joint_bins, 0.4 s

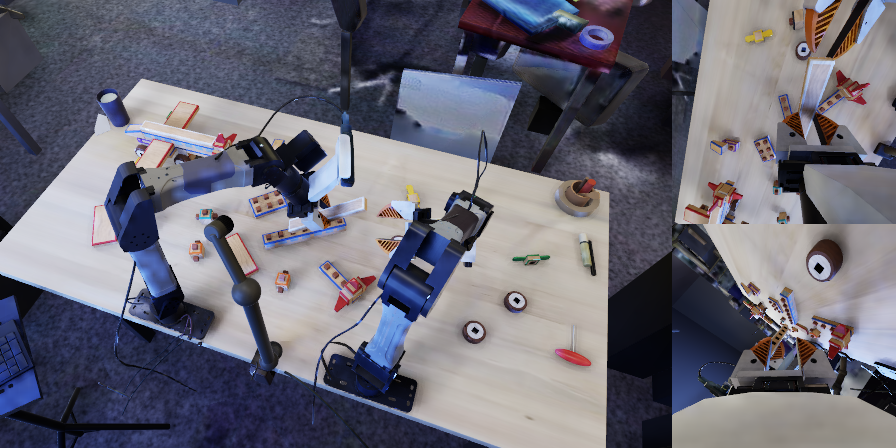R joints -18 103 72 -75 -61 26, 310 -176 150, 14 86 -48, -73 -24 -64, 51. L joints -40 96 83 -52 8 32, 296 -34 161, 24 -38 -89, -94 -30 -13, 31. Camera -246 -248 1037, 51 17 -85, 32 -95 0

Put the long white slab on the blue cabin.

128 128 128 128 128 128 136 137 178 183 73 111 112 0
